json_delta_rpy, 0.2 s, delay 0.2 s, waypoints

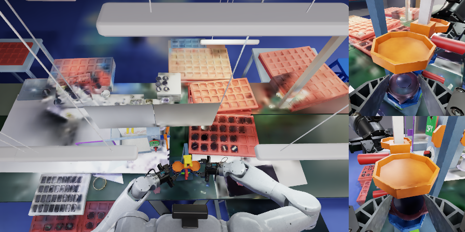R 317 -64 181, 15 90 -42, 99 -16 1, 45. L 304 32 174, 50 -71 -49, -81 -58 1, 45. Camera 30 56 1284, 49 0 -87, 1 -100 1

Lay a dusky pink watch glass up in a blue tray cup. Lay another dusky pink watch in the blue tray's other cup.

{"right": {"position": {"x": -1.9, "y": -0.1, "z": -5.8}, "rotation": {"roll": -0.2, "pitch": 0.2, "yaw": 0.0}, "grip": 0.64}, "left": {"position": {"x": 0.2, "y": 0.0, "z": -2.8}, "rotation": {"roll": -0.1, "pitch": 0.1, "yaw": 0.1}, "grip": 0.65}}
